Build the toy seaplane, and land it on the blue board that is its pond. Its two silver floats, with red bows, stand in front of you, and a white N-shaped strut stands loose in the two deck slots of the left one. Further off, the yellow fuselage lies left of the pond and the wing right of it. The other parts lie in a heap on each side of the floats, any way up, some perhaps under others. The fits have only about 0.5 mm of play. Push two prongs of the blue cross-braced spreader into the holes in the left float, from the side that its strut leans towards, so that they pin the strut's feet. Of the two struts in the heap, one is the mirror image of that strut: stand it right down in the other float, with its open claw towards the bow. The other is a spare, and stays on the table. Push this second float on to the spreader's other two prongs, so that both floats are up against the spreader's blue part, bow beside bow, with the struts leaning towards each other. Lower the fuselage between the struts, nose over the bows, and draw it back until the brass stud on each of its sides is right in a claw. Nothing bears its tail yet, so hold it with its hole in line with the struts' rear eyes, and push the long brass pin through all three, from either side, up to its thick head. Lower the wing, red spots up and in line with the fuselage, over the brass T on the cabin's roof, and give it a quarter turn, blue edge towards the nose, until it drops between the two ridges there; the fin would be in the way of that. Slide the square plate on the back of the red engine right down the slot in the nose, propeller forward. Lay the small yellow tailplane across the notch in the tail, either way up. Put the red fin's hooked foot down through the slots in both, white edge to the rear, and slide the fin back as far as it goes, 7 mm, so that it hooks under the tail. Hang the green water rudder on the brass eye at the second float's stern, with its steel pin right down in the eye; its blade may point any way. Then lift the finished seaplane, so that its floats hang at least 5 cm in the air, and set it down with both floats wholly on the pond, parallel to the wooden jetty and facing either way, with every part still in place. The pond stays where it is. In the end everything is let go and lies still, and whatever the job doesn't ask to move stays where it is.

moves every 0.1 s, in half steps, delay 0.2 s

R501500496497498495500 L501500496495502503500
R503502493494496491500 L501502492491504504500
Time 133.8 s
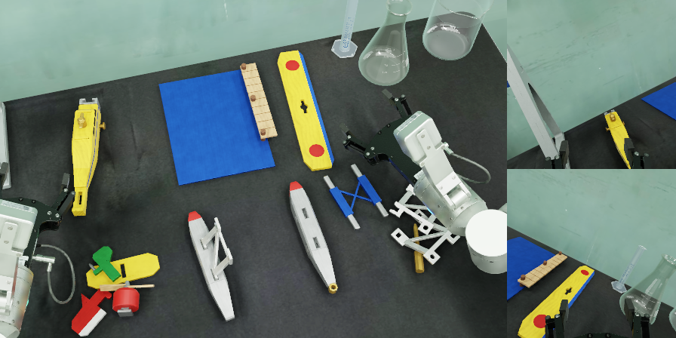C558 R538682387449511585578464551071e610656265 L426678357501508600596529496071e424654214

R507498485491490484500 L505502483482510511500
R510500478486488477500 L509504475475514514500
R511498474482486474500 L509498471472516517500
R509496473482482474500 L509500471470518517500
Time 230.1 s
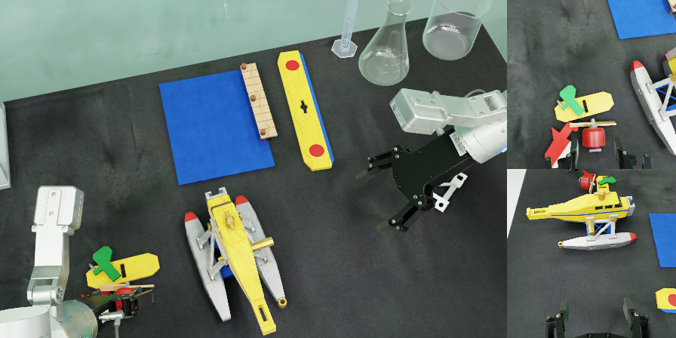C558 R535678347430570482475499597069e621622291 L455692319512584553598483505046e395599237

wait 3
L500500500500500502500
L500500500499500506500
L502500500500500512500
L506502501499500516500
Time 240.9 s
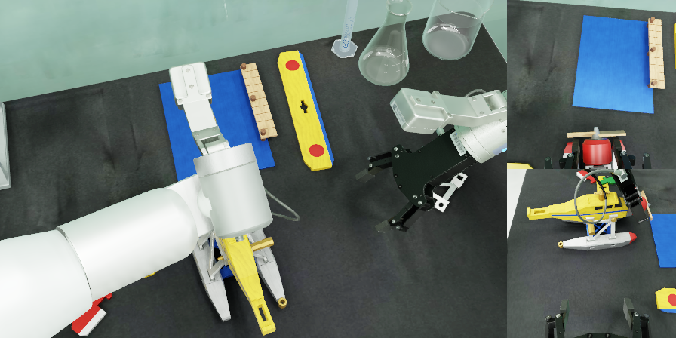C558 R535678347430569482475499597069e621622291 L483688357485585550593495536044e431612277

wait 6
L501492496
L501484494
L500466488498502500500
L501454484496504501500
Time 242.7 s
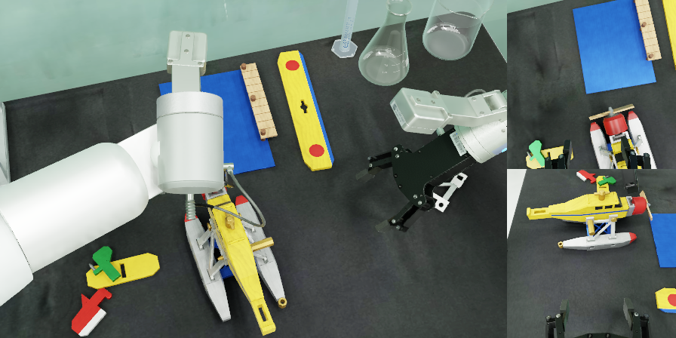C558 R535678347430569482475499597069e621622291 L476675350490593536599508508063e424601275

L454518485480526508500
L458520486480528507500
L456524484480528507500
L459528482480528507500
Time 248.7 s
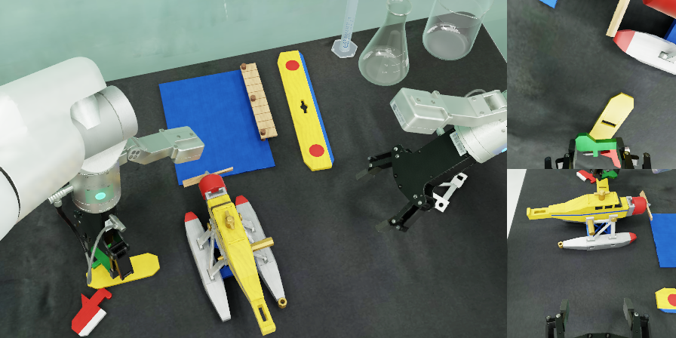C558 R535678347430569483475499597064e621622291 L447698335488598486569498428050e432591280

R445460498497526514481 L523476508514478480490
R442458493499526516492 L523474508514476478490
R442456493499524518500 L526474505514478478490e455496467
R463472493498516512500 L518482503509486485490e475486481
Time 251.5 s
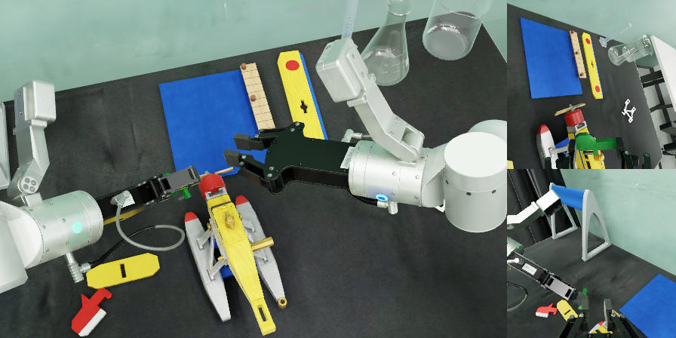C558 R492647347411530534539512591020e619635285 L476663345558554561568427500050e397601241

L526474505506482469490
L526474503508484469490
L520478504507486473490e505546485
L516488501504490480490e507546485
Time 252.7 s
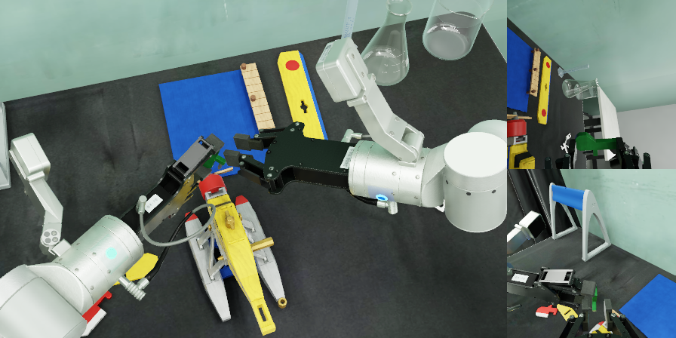C558 R492647347411530534539512591020e619635285 L485652348556519580528404503050e399619235

Le505512495
Le503510494
hold
hold
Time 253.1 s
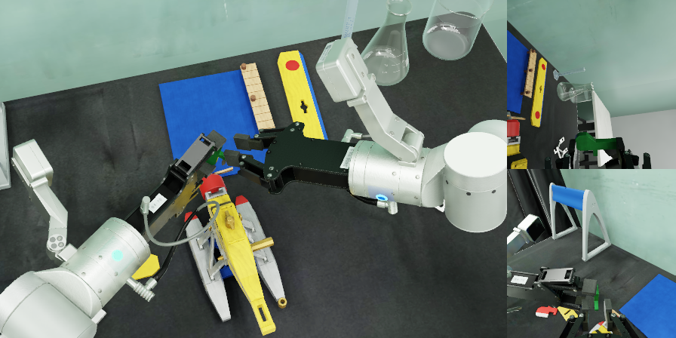C558 R492647347411530534539512591020e619635285 L486651348555516582524403502050e400621235

hold
R495502503
R489502504
R491504504
R491506504
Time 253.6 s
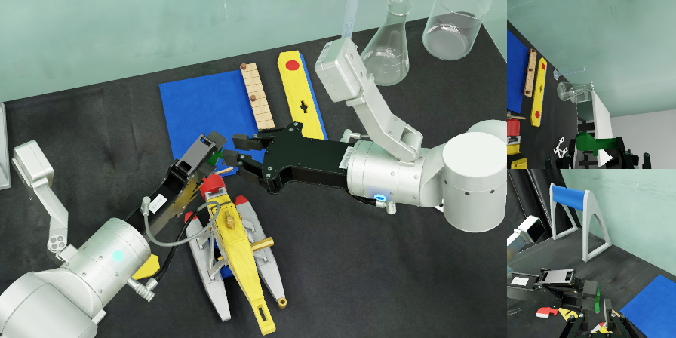C558 R491646347411529534539513591020e618635285 L486651348555516582524403503050e400621234

R489506506
R487506506501500496500
R491506504
R489504504
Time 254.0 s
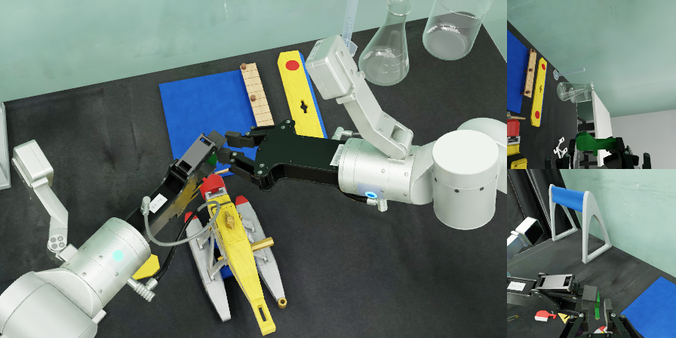C558 R489647347411529535539513591020e616636286 L486651348555516582524403503050e400622234

R489506506
R489506504
R491506504
R489506504
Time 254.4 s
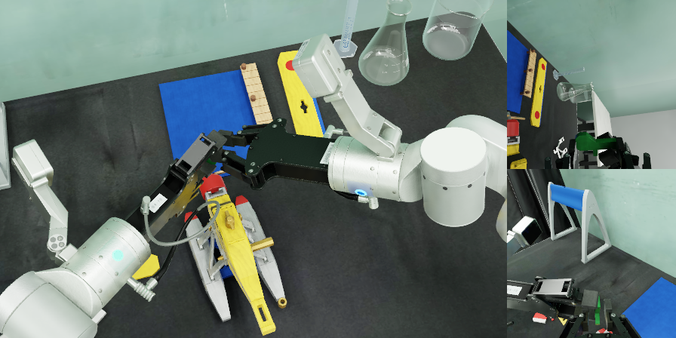C558 R487648348411530535540512591020e614637287 L486651348555516582524403502050e400622234

R493504503
hold
R500502502500500500480
R500502502500500500480
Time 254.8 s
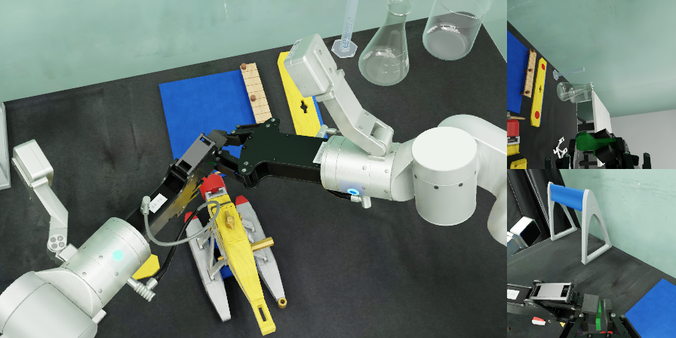C558 R485648349411530535540512591020e612638288 L486651348555516582524403502050e400622234

R502502500500500500490
R500500500500500500494
R500500500500500500494
R500500500500500500494
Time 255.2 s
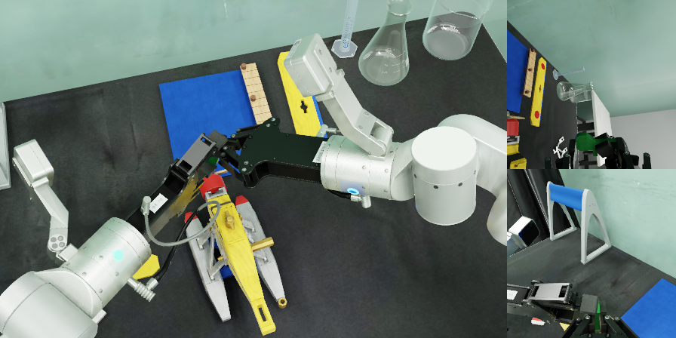C558 R485648349411530535540512591006e612638288 L487651348555516582524403502050e400622234

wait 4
L500500500500500500514
L500500500500500500513
L500500500500500500511
hold
hold
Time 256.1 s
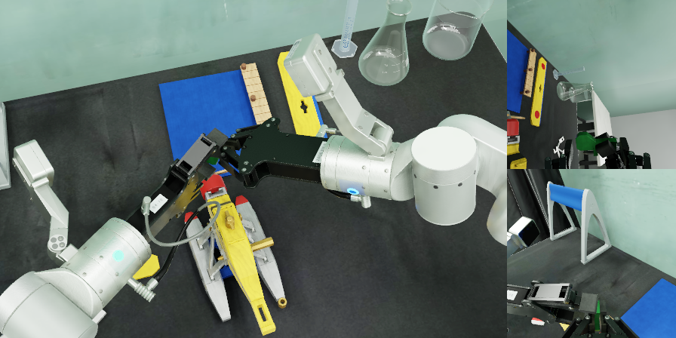C558 R485648349411530535540512591006e612638288 L487651348555516582524403502061e400622234

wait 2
L495498493
L490498486
L479496472502502502500
L472496462501504504500e485494450
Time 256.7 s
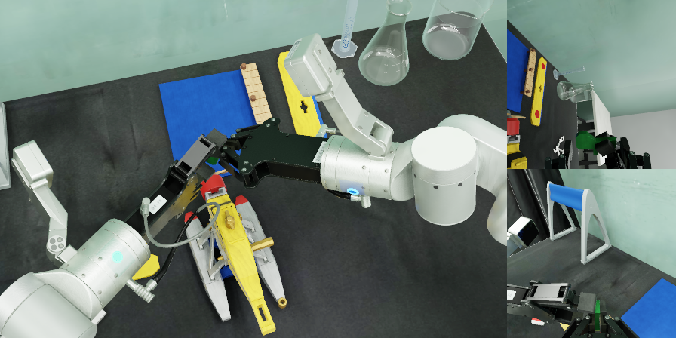C558 R485648349411530535540512591006e612638288 L486651347555516582524403503061e400621233

R507506495500494498494 L467504467502506513509e487492453
R512512490501490496494 L466508475505510519509
R527526485504482491494 L466512484507514526506
R535536474504472489494 L467514490509516530500
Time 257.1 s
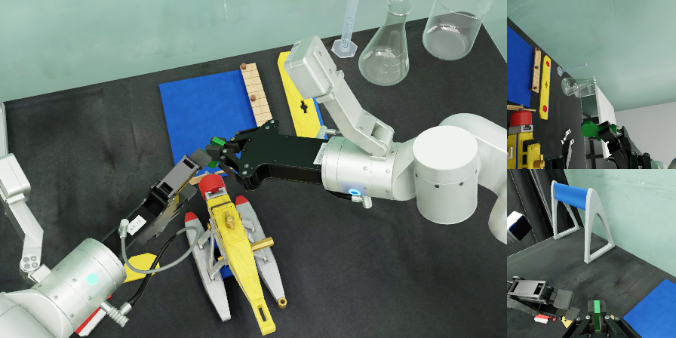C558 R485649348410531532537512592006e613637288 L481651340558518580530405500067e397619226

R545542476505470487494 L469518490511518530500
R545544476505470487494 L469516492511518530500
R546544474505468487494 L469520492509518530500
R544546474504468489494 L471516492511520529500
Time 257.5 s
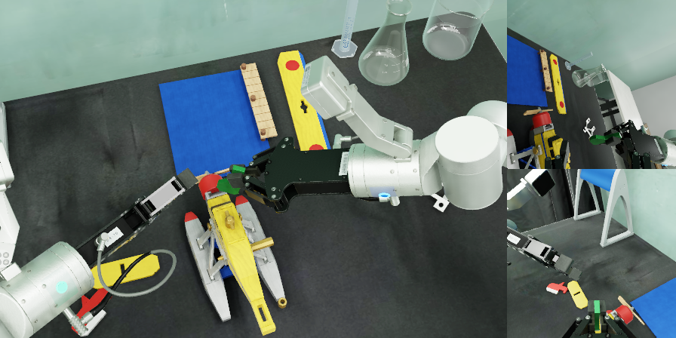C558 R492656341408537514517507598006e617632288 L476655337563526573549414488070e395615223

R542546473506468491494 L471518491511520527500
R540550469506468491494 L471518492511520527500
R539554467504466491494 L473518493509522526500
R535556466504466491494 L473518493511522527500
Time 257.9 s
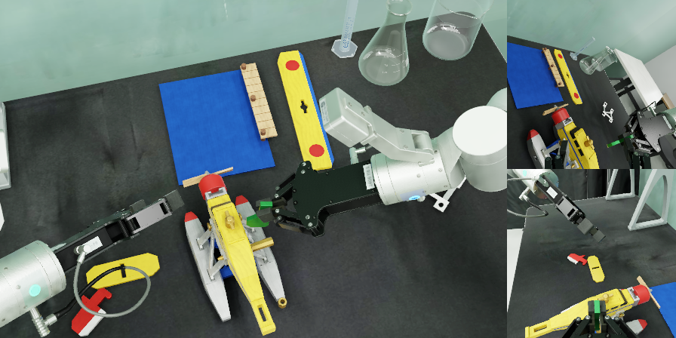C558 R500665334410543492492502600006e619629289 L471659335567534565563427473070e395612222

R525558466503466494494 L473516493511522527500
R517560463503466496494 L475518491510522524500
R508540479501480496494 L482508497508512514500
R496538479501480496494 L485510495508514514500
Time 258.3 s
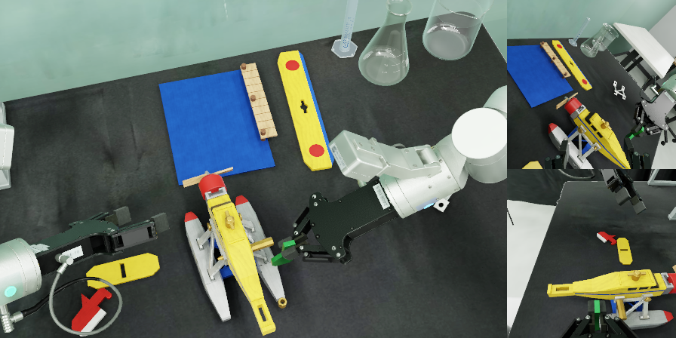C558 R507676326417548471467500594006e616629291 L466663333570543557570443457070e394610223

R490550468502472498494 L481516490510522520500
R489540473500480498494 L484510499506514513500
R483534483500484498494 L484510497506514513500
R479538482502480498494e454500528 L481516490511524518500
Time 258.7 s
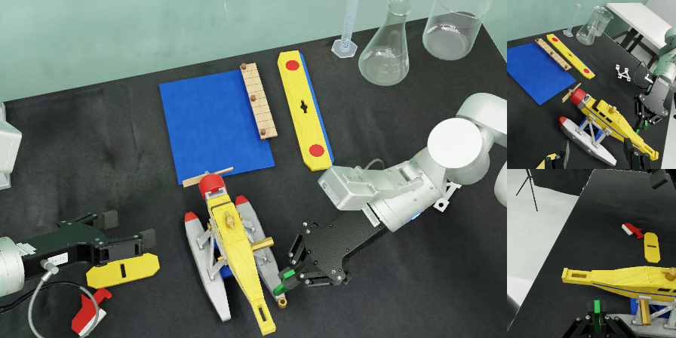C558 R506685321424550458452500587006e610632294 L462666331571548551570454445070e394609224

R479530482500484500494e461494525 L475516491512526521500
R487516492500492498494 L475516493512526521500
R494506499 L475516493513528519500e504506513
R496504499 L475518491513528519500e504508513
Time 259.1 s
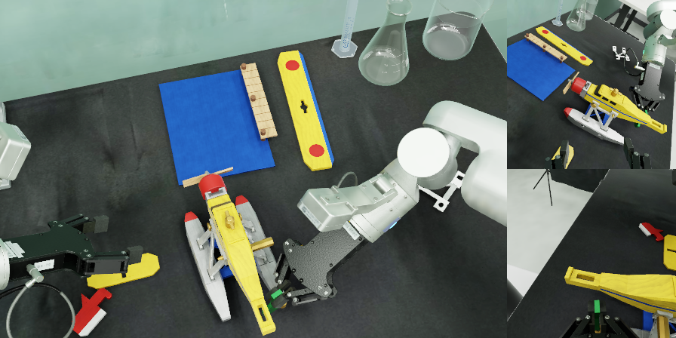C558 R503691317429551451443499582006e603632298 L459669329572554543566465433070e394609226

L477518494513526517500
Re498482512 L477516492511528516500
Re500478512 L477516492511528516500
R504502501 L479514494510524514500
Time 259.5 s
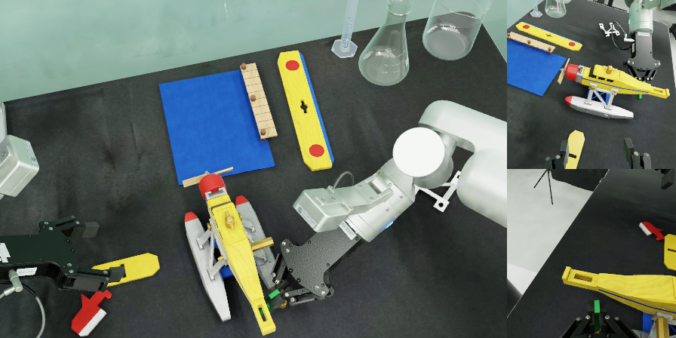C558 R502691317430551450442500581006e602632299 L454673326572561532552483416070e395609229

L484510497506518509500
L488508498507516507500
L489508496507514507500
Re498480512 L489508496505514507500
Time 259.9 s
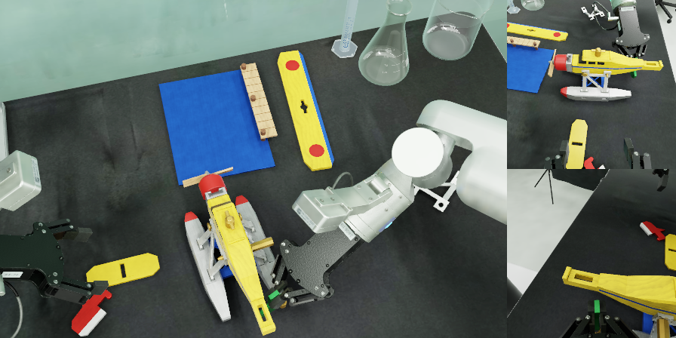C558 R503692317430551450442500581006e602630300 L450676325571566524538492408070e396609233

Re498478512 L489508496505514507500
L490506498505512507500
L491506496503512505500
L496502499502508502500
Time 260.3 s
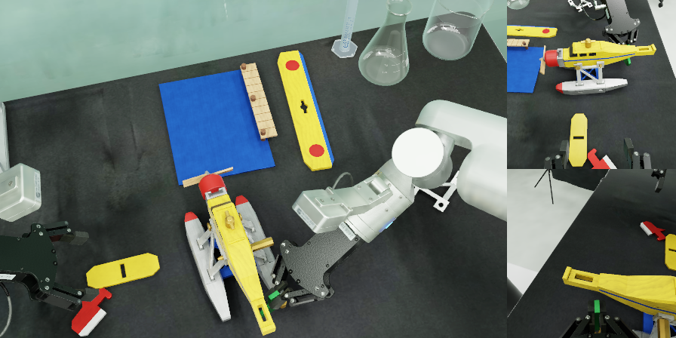C558 R503692317430551450442500581006e602628301 L448678324570569520529498404070e396609235

hold
hold
hold
hold
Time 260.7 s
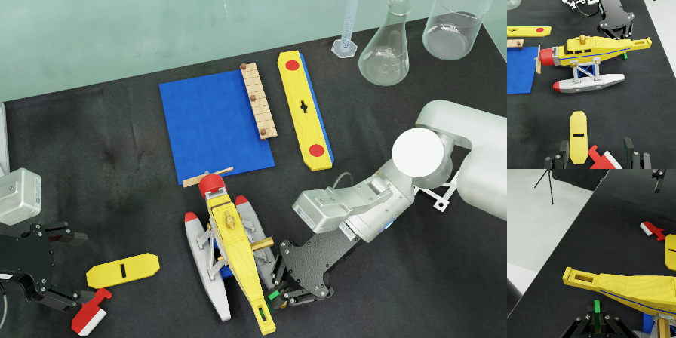C558 R503691317430551450442500581006e602627301 L447679324570569518525499403070e397609236

hold
R500502500
R502504500
R502506500
R500508500
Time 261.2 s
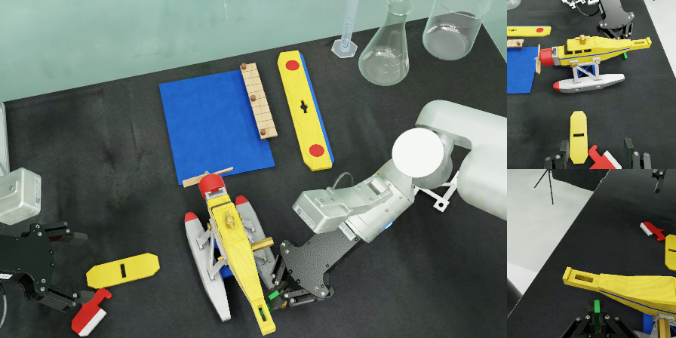C558 R503691317430551450442499581006e602627301 L447679323570569517525499403070e397609236

R500510500
R500508500e492490509
R500510498e492488509
R500510500
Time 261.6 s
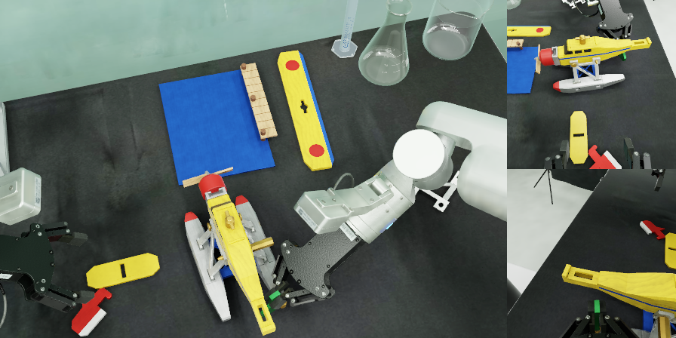C558 R503692318430551450442499581006e602627301 L447679323570570517525499403070e397609236

R498510500
R498510500
R498510500
R500510500
